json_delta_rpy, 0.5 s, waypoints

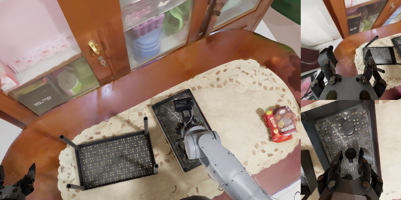R 392 -258 26, 47 -12 -87, -26 -97 0, 48. L 449 290 302, 80 -22 -55, -26 -96 0, 89. Camera 208 -12 1222, 26 -13 -96, -45 -89 0

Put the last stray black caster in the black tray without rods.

{"right": {"position": {"x": -0.7, "y": 0.5, "z": 59.1}, "rotation": {"roll": 0.3, "pitch": 0.2, "yaw": -0.2}, "grip": 0.48}, "left": {"position": {"x": 0.0, "y": 0.0, "z": 0.1}, "rotation": {"roll": 0.0, "pitch": 0.0, "yaw": 0.1}, "grip": 0.75}}
